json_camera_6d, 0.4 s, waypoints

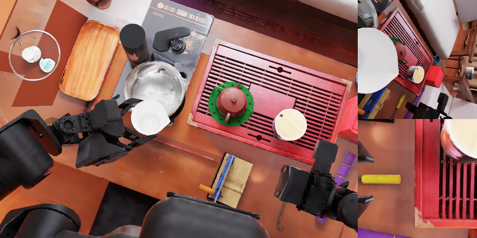R 332 186 1149, 4 6 100, 95 31 -6, 45. L -71 3 974, 81 -12 57, 27 95 -18, 73. Camera 1252, 0 -16 -99
{"right": {"position": [0.332, 0.186, 1.149], "rotation": [0.310, -0.950, 0.044, 0.950, 0.307, -0.057], "gripper": 0.045}, "left": {"position": [-0.071, 0.003, 0.974], "rotation": [0.518, -0.298, -0.801, 0.267, 0.947, -0.180], "gripper": 0.073}}

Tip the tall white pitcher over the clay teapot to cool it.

{"right": {"position": [0.332, 0.186, 1.149], "rotation": [0.309, -0.950, 0.044, 0.950, 0.307, -0.056], "gripper": 0.046}, "left": {"position": [-0.066, -0.011, 0.984], "rotation": [0.484, -0.336, -0.808, 0.324, 0.926, -0.191], "gripper": 0.033}}
